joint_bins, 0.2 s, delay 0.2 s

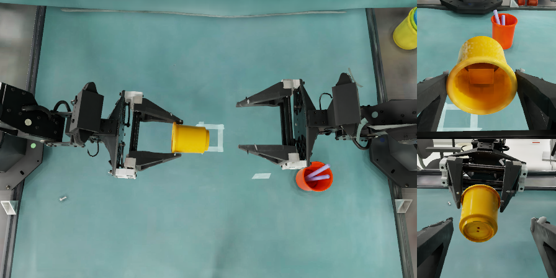R joints 0 -1 63 0 -61 0, -4 -64 183, 0 100 -2, 100 0 1, 66. L joints -2 0 63 1 -54 -4, -16 66 150, -5 -98 -17, -100 4 6, 57. Camera -132 6 668, 21 -1 -98, -1 -100 1

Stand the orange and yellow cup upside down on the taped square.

129 135 127 129 122 128 254 129 134 126 129 120 130 168
